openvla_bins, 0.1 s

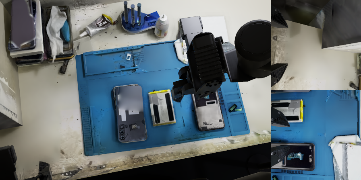R 144 13 840, -1 29 96, 99 -14 5, 44. L -267 195 772, -26 -17 95, 94 -25 21, 80. Camera 852, 0 -29 -96

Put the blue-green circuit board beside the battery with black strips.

133 126 129 128 127 128 92 128 128 128 128 128 128 186
